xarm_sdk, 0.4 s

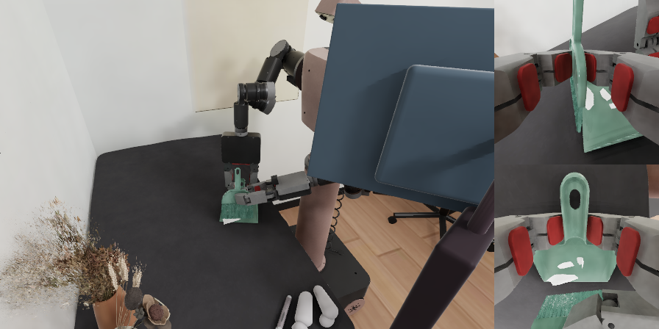R 350 -40 27, 3 7 -100, -91 42 0, 23. L 405 61 101, 92 -30 -26, -38 -85 -36, 11. Camera 639 814 784, -28 -78 -56, -94 34 0
right.set_servo_cartesian([350.5, -40.1, 27.1, 179.9, 4.5, -115.0])
right.set_gripper_position(183)
left.set_servo_cartesian([405.4, 61.0, 101.2, -125.6, -63.5, -75.5])
left.set_gripper_position(87)

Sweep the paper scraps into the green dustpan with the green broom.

right.set_gripper_position(181)
left.set_servo_cartesian([416.2, 75.8, 82.5, -131.3, -63.2, -72.6])
left.set_gripper_position(85)
